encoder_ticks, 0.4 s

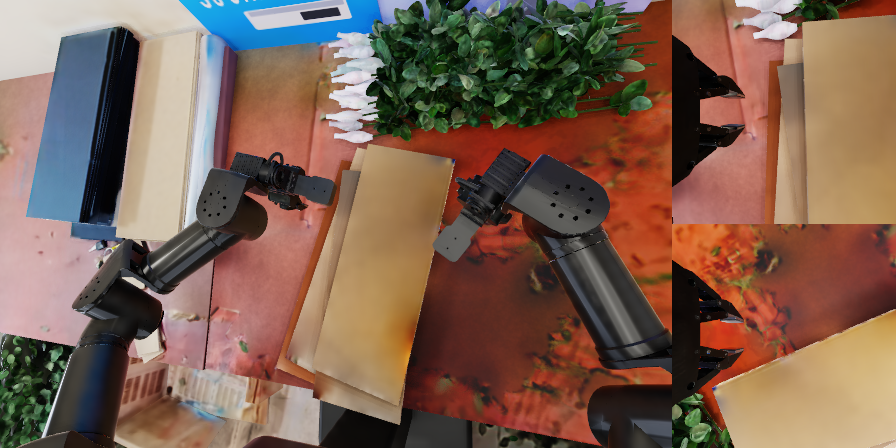R joints -32 -45 43 -85 36 -29 85, 440 -267 98, 1 2 -100, 60 80 2, 41. L joints -49 30 -71 -89 -31 40 -84, 479 122 96, 1 -2 -100, -97 26 -1, 41. Camera 303 -204 875, 13 30 -95, 4 -95 -29
1681,1534,2538,1076,2463,1718,3017,41,1493,2388,1241,1038,1701,2501,1096,41

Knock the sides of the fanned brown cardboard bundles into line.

1664,1543,2552,1096,2469,1691,3021,40,1482,2377,1231,1061,1701,2478,1090,40
